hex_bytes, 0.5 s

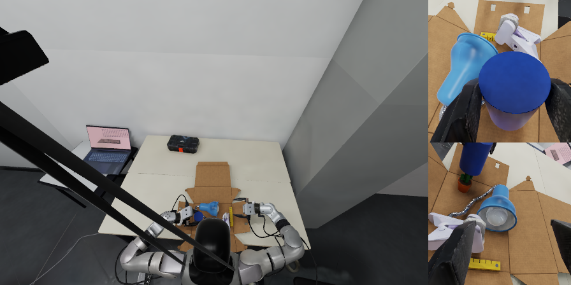R 113 863 346, -91 37 19, 0 -45 89, 68. L -81 903 308, 87 45 17, 19 2 -98, 50. Camera 1034, 0 72 69, 100 0 0

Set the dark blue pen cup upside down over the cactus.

8008008008008008002C368D8028BA800800800E58
